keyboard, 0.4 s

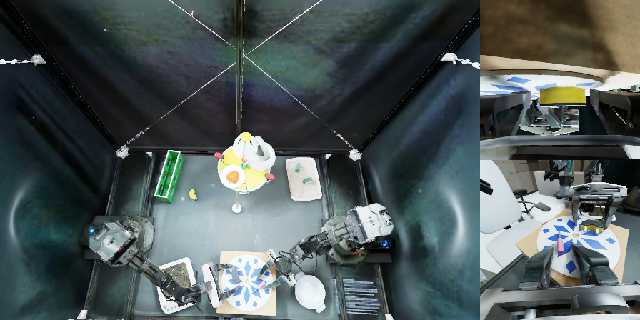R 97 1147 29, -77 29 -57, -59 1 80, 34. L -11 1147 48, 78 55 30, -35 -3 94, 67. Camera 1250, 1 90 43, 100 -1 0

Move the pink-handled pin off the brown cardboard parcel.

R> f1 x34 L> d2 r5 w1 l1
